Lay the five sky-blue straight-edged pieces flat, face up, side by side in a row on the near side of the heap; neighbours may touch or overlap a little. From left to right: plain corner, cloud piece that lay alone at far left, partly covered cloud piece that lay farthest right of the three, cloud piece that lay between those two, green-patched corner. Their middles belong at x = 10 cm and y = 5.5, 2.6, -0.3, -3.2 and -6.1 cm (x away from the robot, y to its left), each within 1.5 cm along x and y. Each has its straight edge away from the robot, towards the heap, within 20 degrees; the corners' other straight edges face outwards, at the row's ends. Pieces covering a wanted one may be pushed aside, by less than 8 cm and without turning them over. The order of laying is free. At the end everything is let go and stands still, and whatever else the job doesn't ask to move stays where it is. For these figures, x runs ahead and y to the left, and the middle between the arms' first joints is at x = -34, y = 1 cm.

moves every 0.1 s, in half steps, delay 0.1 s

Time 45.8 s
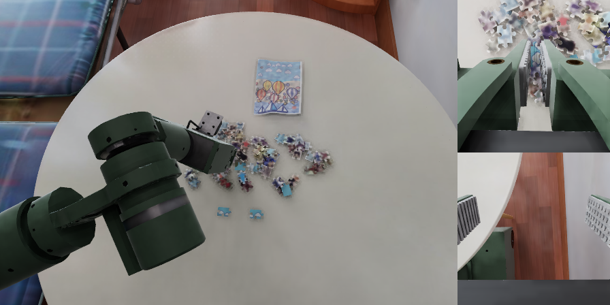C565 R600624253503595531599501486086e600612204 L493648320518591537589501454008e416592252

L528504468497556506500e472480534
L525504464499560506500e469478535
L519504461497562506500e469474537
L514502458497560504500e467470537
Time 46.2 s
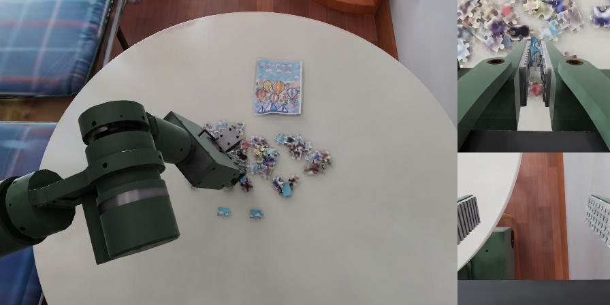C565 R600624253503595531599501486086e600612204 L499649312528593524559503419008e409587259

L506502454498558502500e465472534
L500502453498554502500e468470531
L498500457498548500500e470470529
L495498460498544498500e471472525
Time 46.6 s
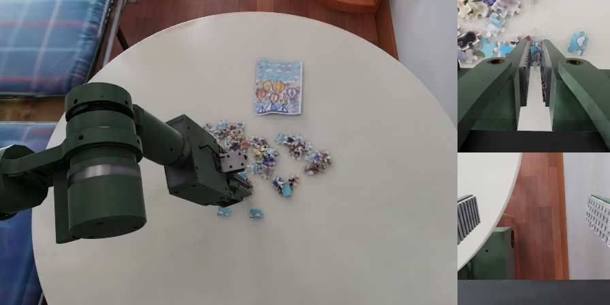C565 R600624253503595531599501486086e600612204 L501650301534594508518501402008e403581266

L492496466498538498500e476476520
L492496474498530498500e481480515
L493498481498520498500e486484512
L496498489498512498500e491490506
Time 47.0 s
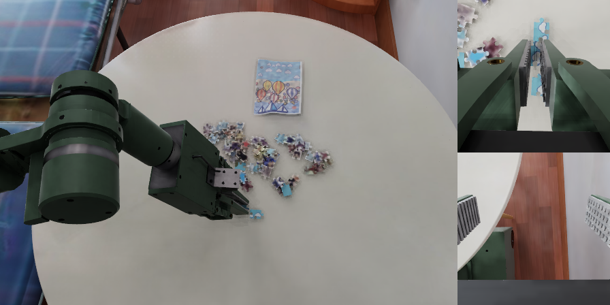C565 R600624253503595531599501486086e600612204 L499649293537593496491499400008e398576270

L499498496e498496502
hold
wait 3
L500504500
L500510500
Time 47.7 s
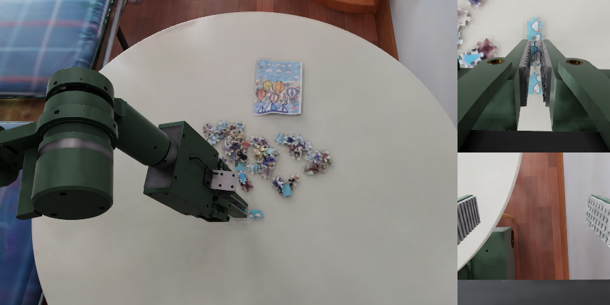C565 R600624253503595531599501486086e600612204 L499649293538593495488499401008e397577270

L500510500e511530482
L500506500e516536477
L503506494
L500506498
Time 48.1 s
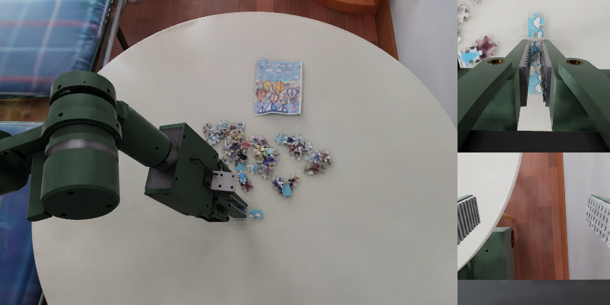C565 R600624253503595531599501486086e600612204 L499651293537593495488499401008e398581268

Le516526480
L500502500500500500516e521532473
L505500495500500500516
L503498496500500500512
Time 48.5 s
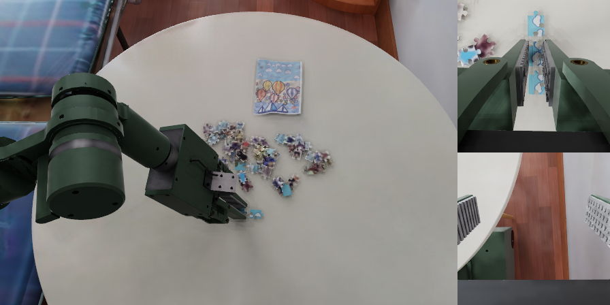C565 R600624253503595531599501486086e600612204 L499651293537593495488499401016e401585264

L500498498e516518480
L500494500e520522477
L503490496
L500488498500500500509
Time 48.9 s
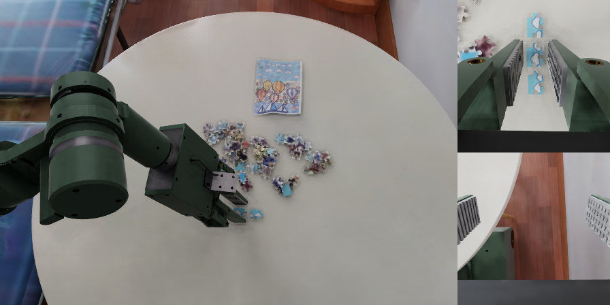C565 R600624253503595531599501486086e600612204 L499650293537593495488499401022e403587262

L500486500500500500509
L502490500500500500507e514506490
Le512510488
hold
